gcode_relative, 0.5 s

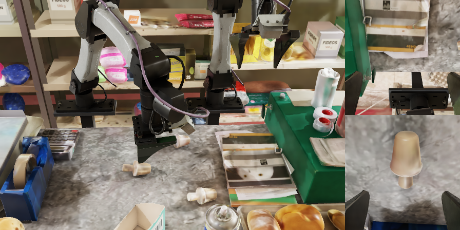R 321 -27 88, -1 2 -100, 99 13 0, 75. L 270 272 316, 45 1 -89, -2 -100 -2, 87. Camera 1034 5 700, -82 6 -57, 6 100 2

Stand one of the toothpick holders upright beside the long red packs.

T1 G91 G1 X5.1 Y-6.8 Z-46.5 A0.5 B-0.9 C0.2 S74.3
